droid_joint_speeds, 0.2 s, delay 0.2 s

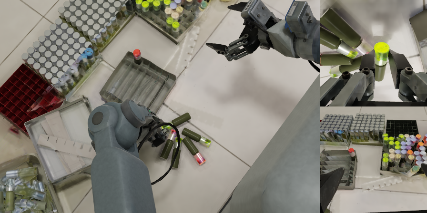R joints -115 72 28 122 12 -13 3, 293 -220 232, 80 10 -59, 14 -99 1, 101. L joints 52 -70 18 -79 -141 -10 -65, 267 -4 27, -15 -37 -92, 93 -36 -1, 17. Camera 131 192 1108, 16 -21 -96, -79 -62 0

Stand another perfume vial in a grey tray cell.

[0.00, 0.00, 0.00, 0.00, 0.00, 0.00, 0.00, 0.00, 0.06, 0.27, 0.11, -0.45, 0.23, 0.28, 0.20, 1.00]
